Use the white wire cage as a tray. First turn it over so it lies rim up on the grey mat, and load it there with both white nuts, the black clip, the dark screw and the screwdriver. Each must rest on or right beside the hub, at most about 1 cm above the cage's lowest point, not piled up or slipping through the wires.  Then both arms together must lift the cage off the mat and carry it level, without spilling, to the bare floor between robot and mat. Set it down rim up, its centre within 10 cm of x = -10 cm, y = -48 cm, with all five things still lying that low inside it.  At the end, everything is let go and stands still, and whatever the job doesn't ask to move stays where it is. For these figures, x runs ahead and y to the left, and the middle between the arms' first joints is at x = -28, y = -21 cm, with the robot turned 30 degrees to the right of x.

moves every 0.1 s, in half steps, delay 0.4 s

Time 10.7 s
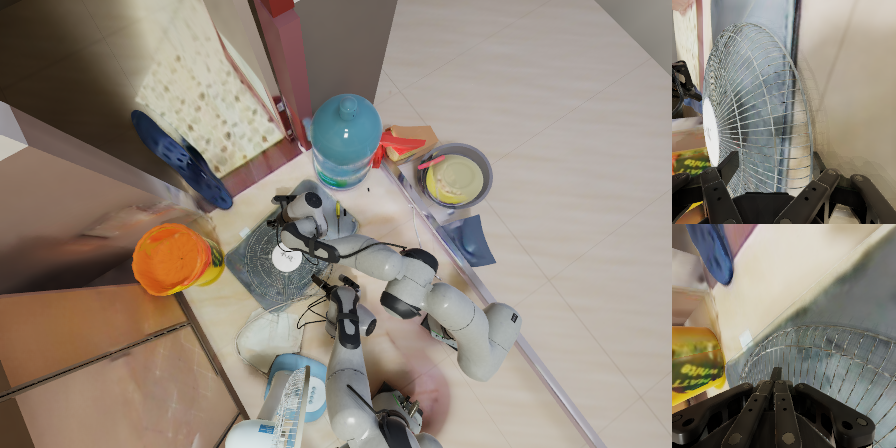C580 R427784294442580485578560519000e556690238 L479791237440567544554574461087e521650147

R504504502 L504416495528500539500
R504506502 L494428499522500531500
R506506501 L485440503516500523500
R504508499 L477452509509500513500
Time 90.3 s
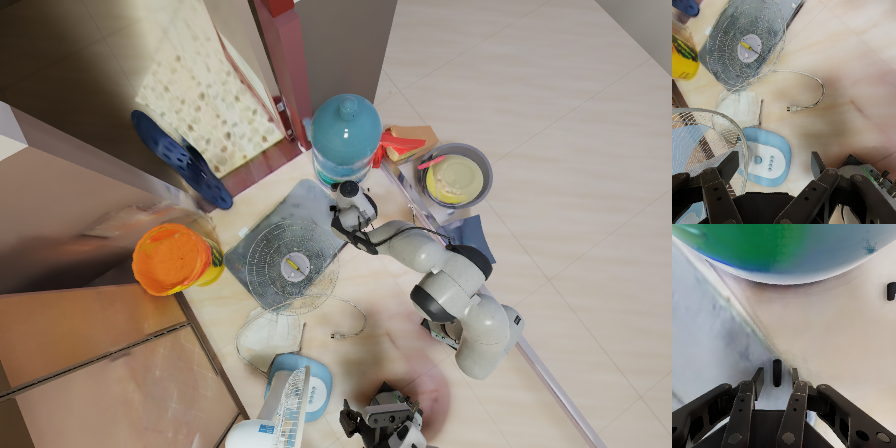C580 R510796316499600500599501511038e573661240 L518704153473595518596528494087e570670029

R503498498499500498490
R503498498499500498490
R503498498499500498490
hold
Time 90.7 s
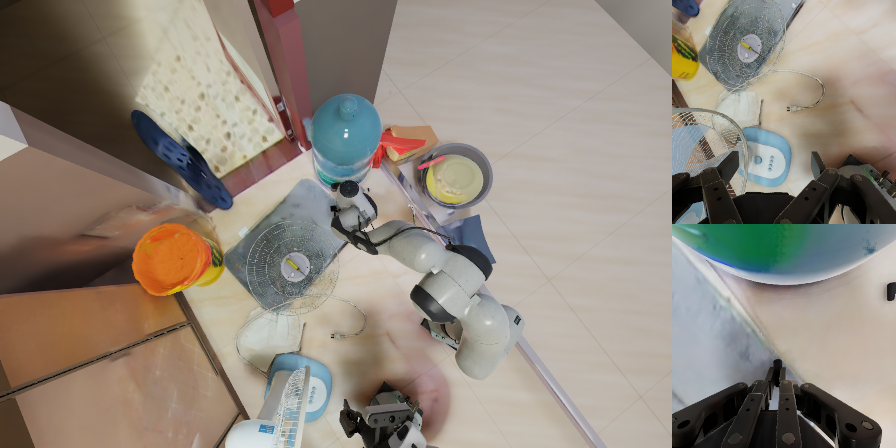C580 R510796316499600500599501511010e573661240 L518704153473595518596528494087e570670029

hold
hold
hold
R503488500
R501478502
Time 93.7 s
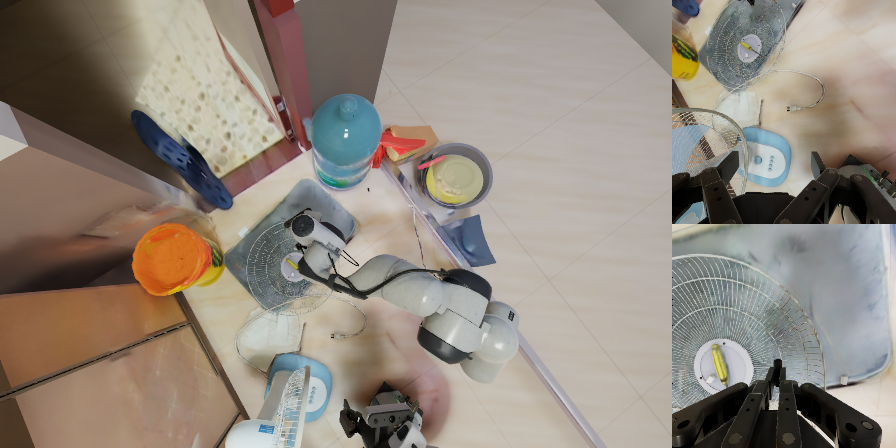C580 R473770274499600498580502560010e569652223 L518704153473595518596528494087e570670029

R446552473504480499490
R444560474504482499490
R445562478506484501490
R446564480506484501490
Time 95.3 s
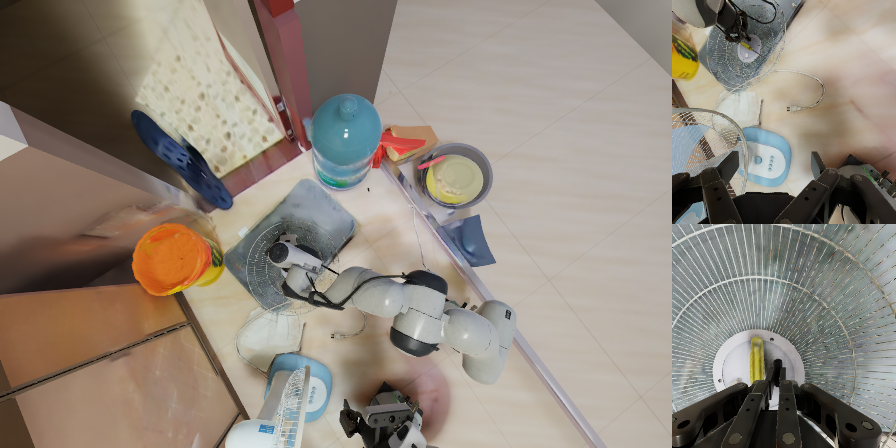C580 R456791257502600497564501577010e555670222 L518704153473595518596528494087e570670029

R481516511506498505490
R481514511506498505490
R483514510506498505490
R484514509505498504490
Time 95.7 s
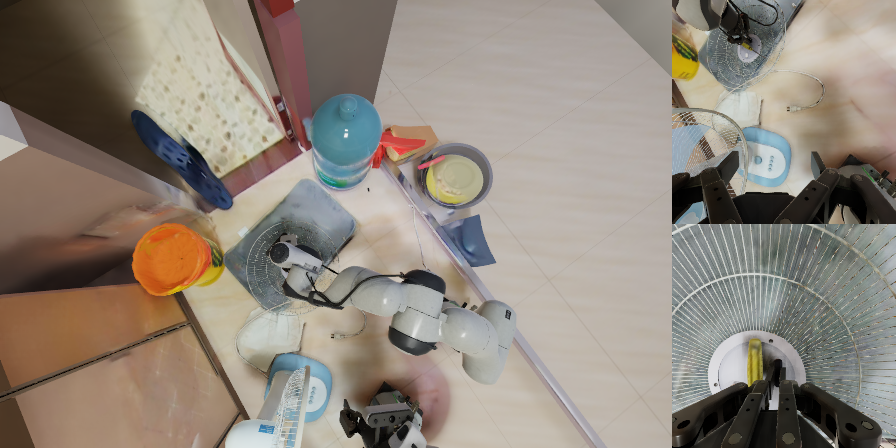C580 R456794257502600497564501577010e555671222 L518704153473595518596528494087e570670029

R486514508
R489510505
R494506505
R496504505
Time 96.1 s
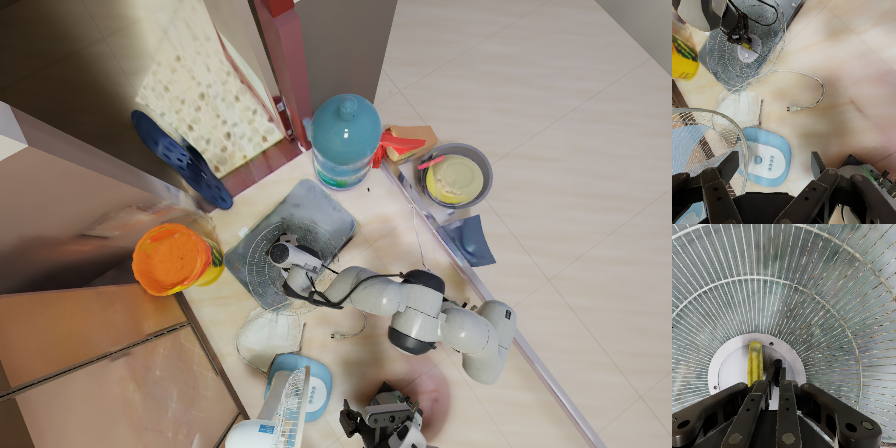C580 R455794258501600498563501578010e554671222 L518704153473595518596528494087e570670029

R500504503
R501504502
R501504502
R501504502
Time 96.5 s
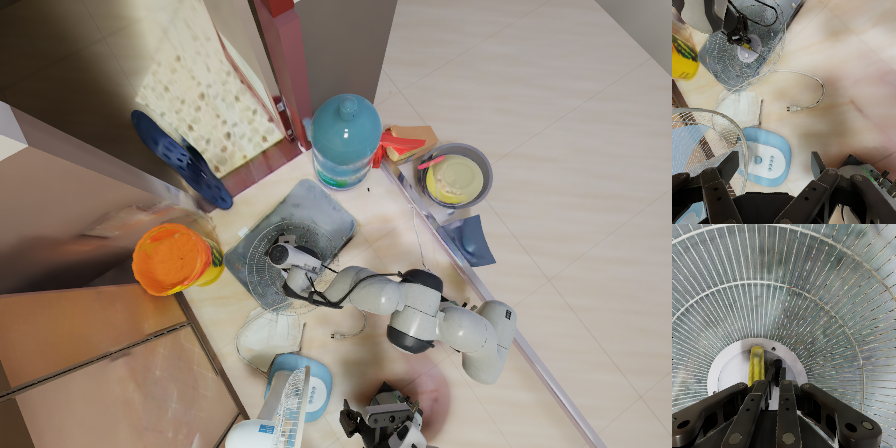C580 R453795258500600499562500578010e554673222 L518704153473595518596528494087e570670029

R501504502
R503504500
R503504500
hold
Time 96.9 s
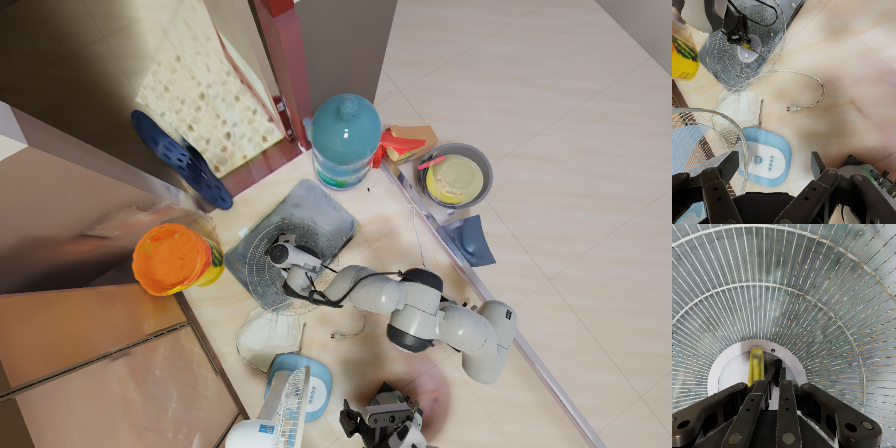C580 R453795258500600499563501578010e554673223 L518704153473595518596528494087e570670029

hold
hold
hold
R503504500502500499514
R503504500502500499513
R503504500502500499513
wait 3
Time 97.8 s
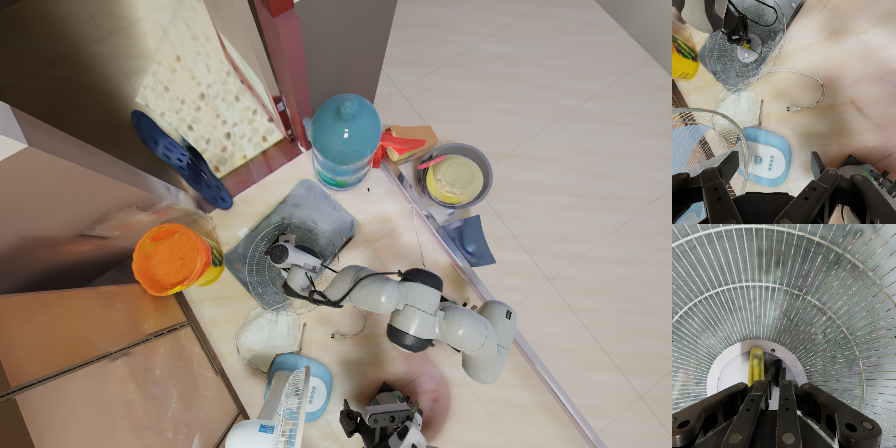C580 R453796258500600499563500578020e554673223 L518704153473595518596528494087e570670029

hold
hold
hold
hold
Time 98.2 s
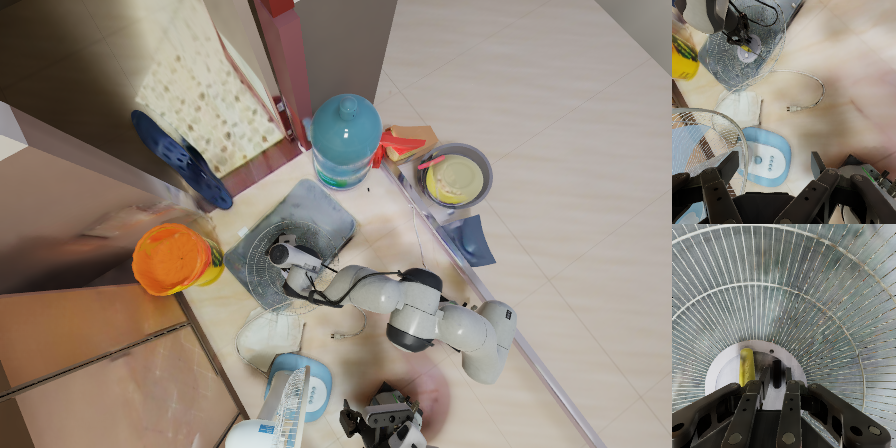C580 R453796258500600500563500578023e554673223 L518704153473595518596528494087e570670029

hold
R503478500500498500500
R506458501
R526426508500486500500
R546394516500476500500
R572366524499460498500
R600350526498452497500
R593378512498460497500
R597398504496458498500
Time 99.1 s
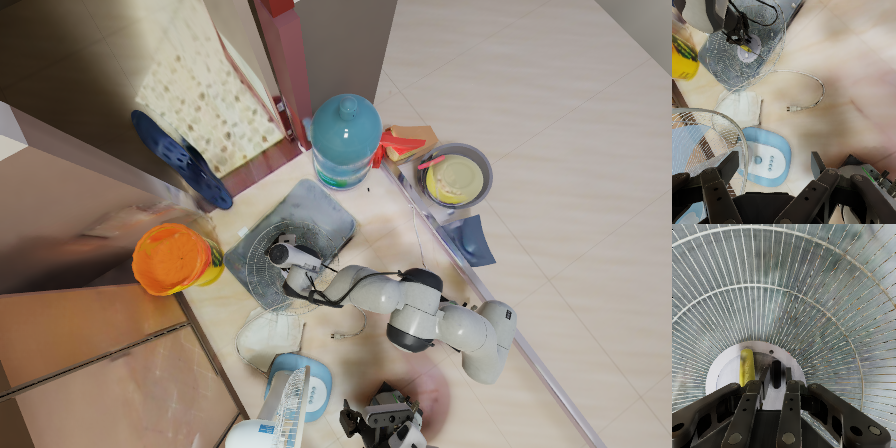C580 R453793260499600501561500579023e556670223 L518704153473595518596528494087e570670029

R599420497496452498500
R602438498495444496505
R604444504496440498505
R601452506497438500507
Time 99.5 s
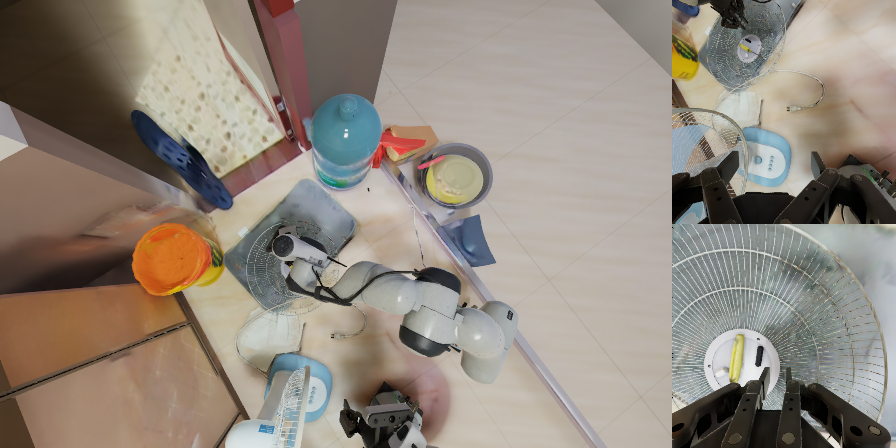C580 R461778267499600502546499589023e562661224 L518704153473595518596528494087e570670029

R596456507497438500500
R594462506498438501505
R591466506498438501500
R590470504500438503505
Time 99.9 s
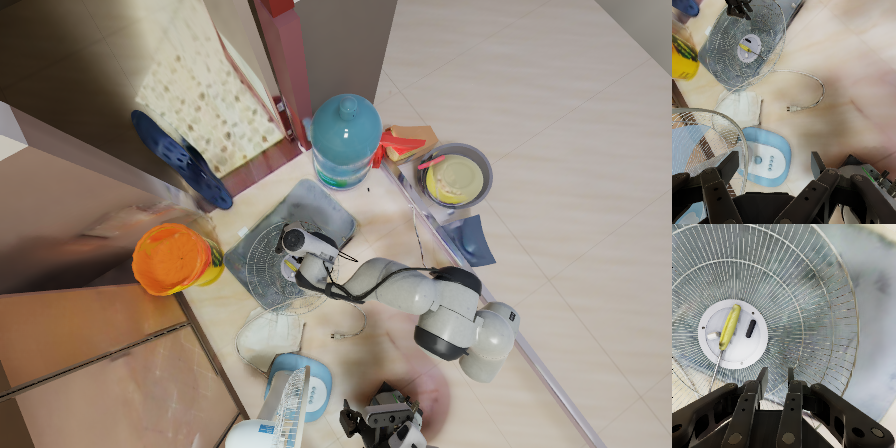C580 R472773270501600500522500598028e569653225 L518704153473595518596528494087e570670029

R591472506500438503500
R592476508501438502505
R595480508501438502500
R599488510501438502500
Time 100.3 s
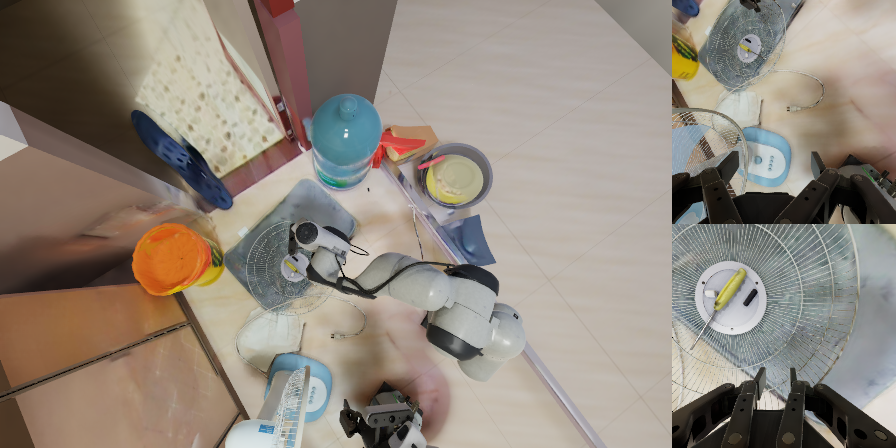C580 R483772274501600499494501600033e575649226 L518704153473595518596528494087e570670029

R597494508500440503500
R580490501500454503500
R569492500501462502500
R558490495501468502500
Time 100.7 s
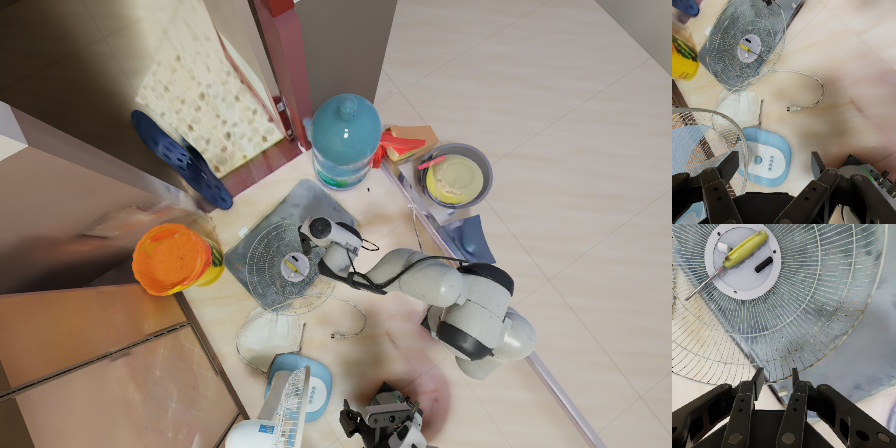C580 R493774278501600499467501594038e581646227 L518704153473595518596528494087e570670029

R553490494501470502500
R549488492501474502500
R544484493501478502500
R539482492501480502500
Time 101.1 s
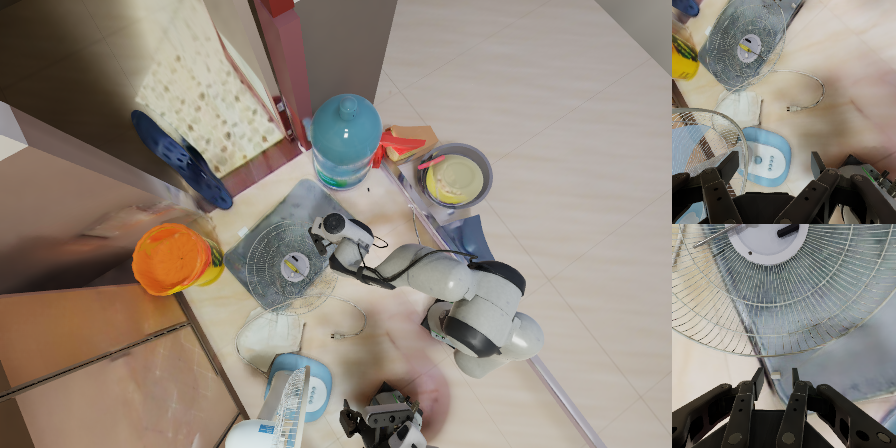C580 R502777281501600499450501587038e584644229 L518704153473595518596528494087e570670029

R536480491501482502500
R536478491501482502500
R536480491501482502500
R536480491502482503500
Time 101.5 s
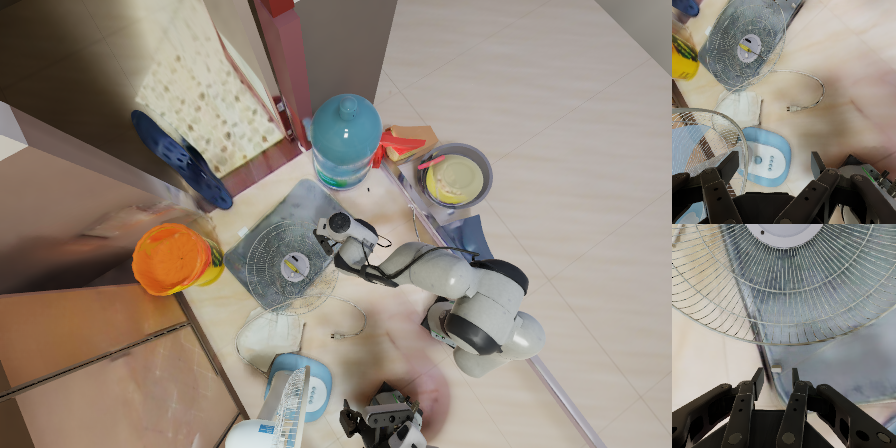C580 R506780282501600499443502582038e585644230 L518704153473595518596528494087e570670029

R530476490502486503500
R526474488501488502500
R523470488501490502500
R521468488501490502500
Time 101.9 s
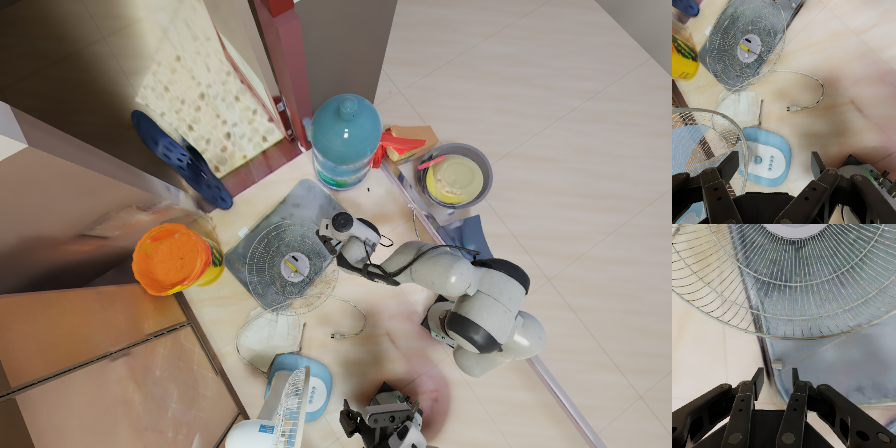C580 R508782283501600499439502579038e586644230 L518704153473595518596528494087e570670029

R521468488501490502500
R521468488501492502500
R521470488501494502500
R516474491
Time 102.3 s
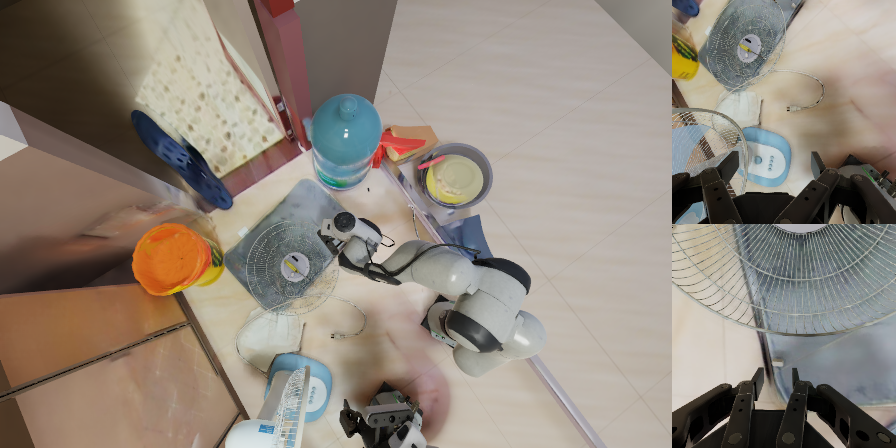C580 R509782283501600499438501578038e586644230 L518704153473595518596528494087e570670029

R509482496
R503492498
hold
R494508502
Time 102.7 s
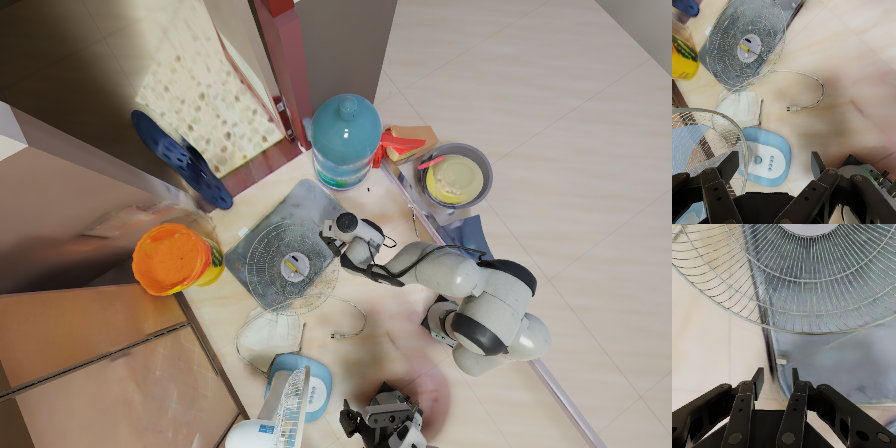C580 R511779282501600499435501576038e588642229 L518704153473595518596528494087e570670029

R492508503
R492508503
R491508504
R492508503
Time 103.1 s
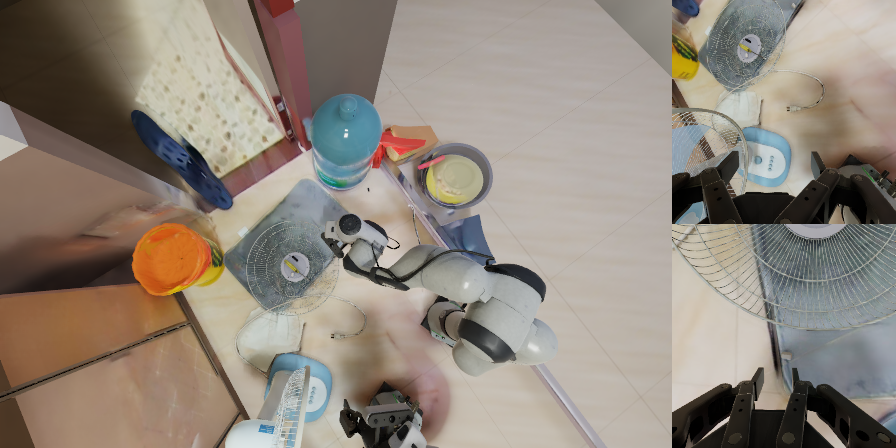C580 R513777281501600500435500576038e590640227 L518704153473595518596528494087e570670029

R492508503
R492508503
R492506503
R492504503
R494500505
R494498505
R497498502
hold
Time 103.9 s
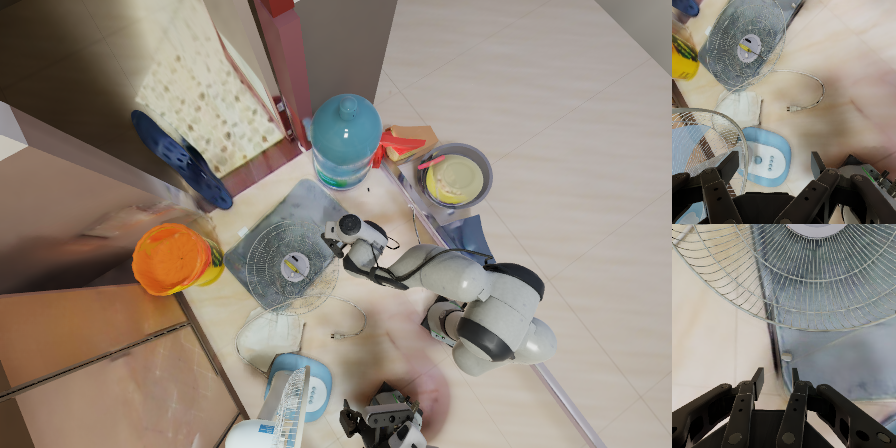C580 R512779281500600500435500576038e590640228 L518704153473595518596528494087e570670029

hold
hold
hold
hold
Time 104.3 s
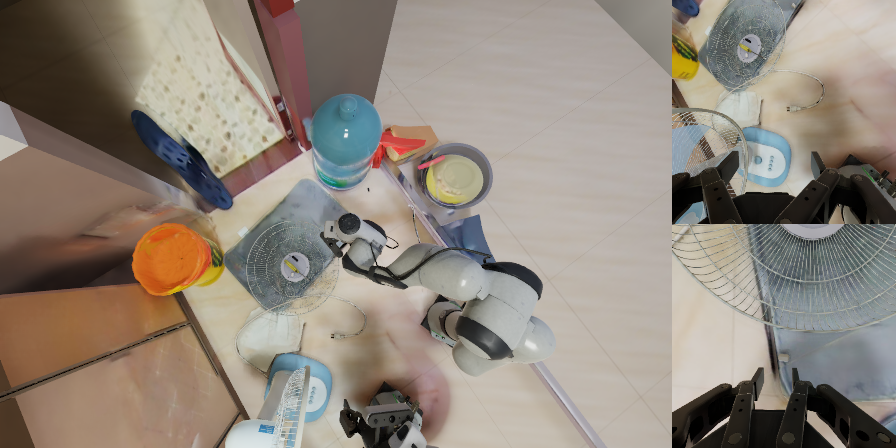C580 R511778282500600500435500576038e589641228 L518704153473595518596528494087e570670029

hold
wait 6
R498512501500508500500
R500526503500514500500
R498544504500522500500
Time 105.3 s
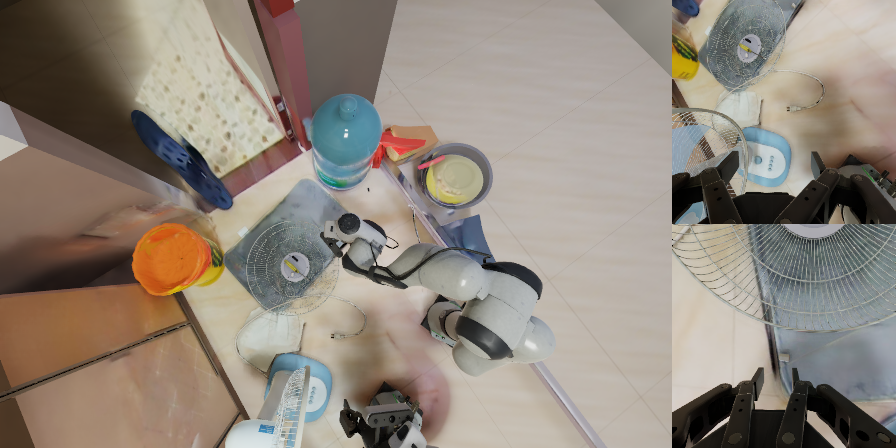C580 R512779282500600500435500576038e589641229 L518704153473595518596528494087e570670029

R495558506500528500500
R489548508501522502500
R485548511502516503500
R485544511504512505500
R485538511504510505500
R489534508505506504500
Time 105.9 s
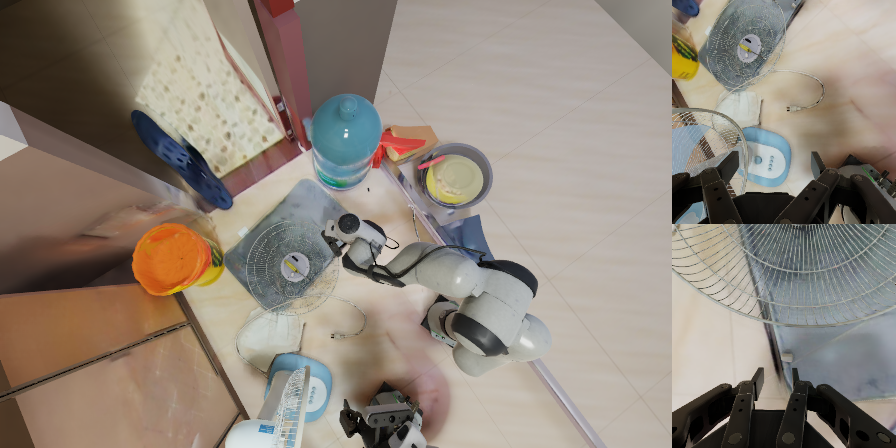C580 R513784281502600498444503583038e587643230 L518704153473595518596528494087e570670029

R489530508504504502500
R489526508
R488522511
R488522511505502504500
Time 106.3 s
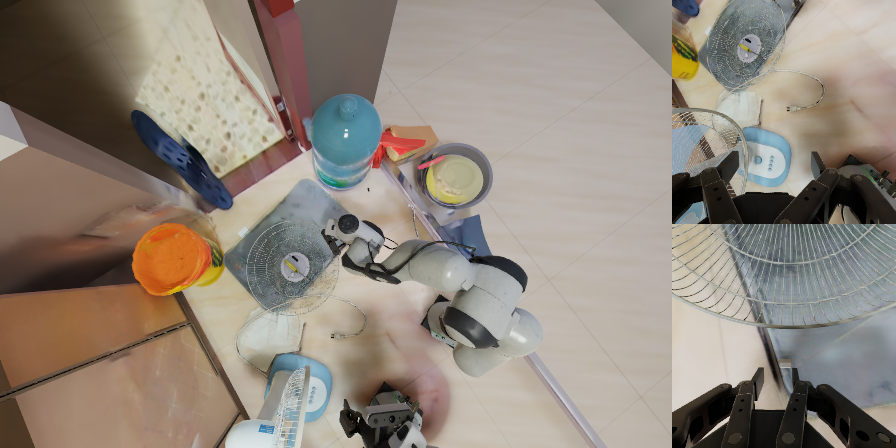C580 R513790282502600498448503585038e585646232 L518704153473595518596528494087e570670029

R490524510505502504500
R490522510505502504500
R491516509
R490510510
